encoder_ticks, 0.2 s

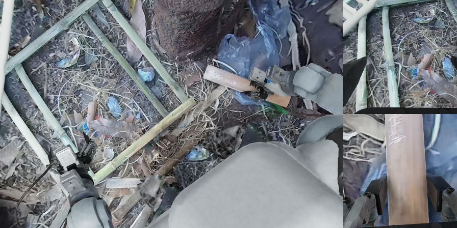R joints -91 43 16 81 19 -9 -21, 250 -365 16, 41 28 -87, 56 -83 0, 45. L joints 93 -71 -25 -115 -17 29 -5, 406 206 217, 78 -12 -62, -14 -99 2, 101. Camera 115 47 1452, 14 -10 -98, -59 -81 0
1009,2534,2233,2971,2267,1944,1805,45,3109,1239,1764,744,1853,2376,1989,101

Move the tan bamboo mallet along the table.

995,2525,2244,2993,2274,1934,1808,0,3109,1239,1764,744,1853,2376,1989,101
